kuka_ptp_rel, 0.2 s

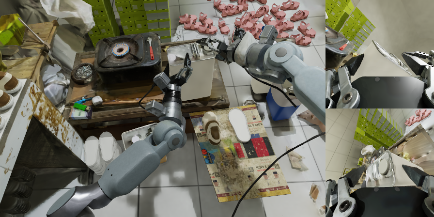R joints 19 48 -50 69 142 -27 14, 775 -103 575, 66 61 -43, 7 -62 -78, 101. L joints 19 -72 28 -82 -74 -28 -31, 747 -2 564, 98 -13 15, -20 -70 68, 101. Camera 150 -8 1166, 53 8 -84, 1 -100 -9

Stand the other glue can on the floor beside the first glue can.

R: PTP_REL {A1 0.17, A2 -0.10, A3 -0.40, A4 1.66, A5 0.43, A6 0.93, A7 0.52}
L: PTP_REL {A1 0.87, A2 1.47, A3 -0.02, A4 -2.17, A5 0.76, A6 -0.50, A7 -1.12}
